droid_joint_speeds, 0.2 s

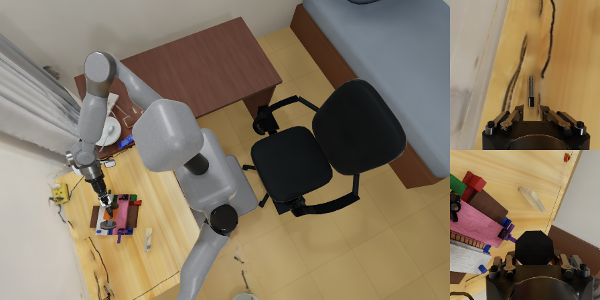R joints -102 -42 56 111 -31 27 17, 442 -36 167, 17 78 -60, -34 62 71, 52. L joints 139 56 -82 -51 -49 16 67, 636 287 15, 5 -23 -97, -97 -23 1, 24. Camera -7 210 1188, -13 -28 -95, -90 43 0

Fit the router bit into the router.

[0.00, 0.00, 0.00, 0.00, 0.00, 0.00, 0.00, 0.88, 0.06, 0.02, -0.01, 0.01, -0.01, -0.01, -0.05, 0.73]
